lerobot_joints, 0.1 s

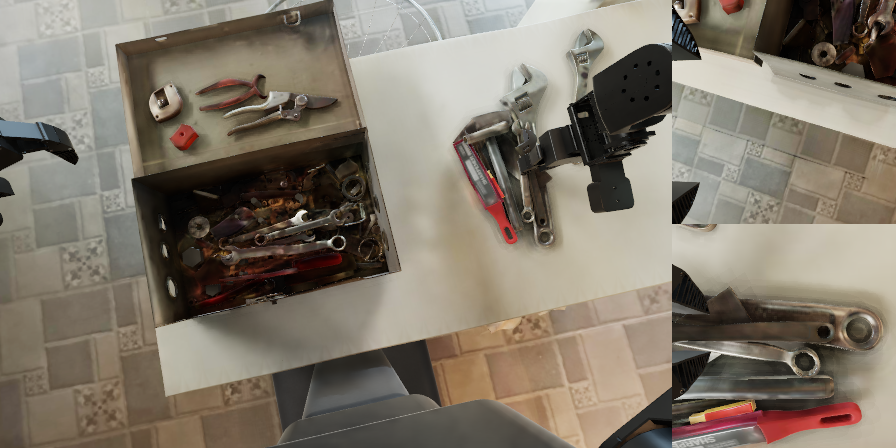R joints 62 -125 -19 -89 48 -39 13, 358 -442 41, 0 0 -100, 2 100 0, 31. L joints -88 58 -85 -67 -9 -65 -84, 468 372 221, 1 0 -100, -28 96 0, 93. Camera 227 -16 772, 14 -3 -99, -21 -98 0
{"right_j1.pos": 61.6, "right_j2.pos": -124.8, "right_j3.pos": -18.7, "right_j4.pos": -88.5, "right_j5.pos": 48.4, "right_j6.pos": -38.7, "right_j7.pos": 12.8, "right_grip.pos": 32, "left_j1.pos": -87.9, "left_j2.pos": 57.8, "left_j3.pos": -84.8, "left_j4.pos": -67.2, "left_j5.pos": -8.8, "left_j6.pos": -64.8, "left_j7.pos": -84.3, "left_grip.pos": 99}

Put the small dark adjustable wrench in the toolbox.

{"right_j1.pos": 62.7, "right_j2.pos": -125.2, "right_j3.pos": -19.0, "right_j4.pos": -88.0, "right_j5.pos": 48.5, "right_j6.pos": -38.0, "right_j7.pos": 12.5, "right_grip.pos": 27, "left_j1.pos": -87.9, "left_j2.pos": 57.8, "left_j3.pos": -84.8, "left_j4.pos": -67.2, "left_j5.pos": -8.8, "left_j6.pos": -64.8, "left_j7.pos": -84.3, "left_grip.pos": 98}
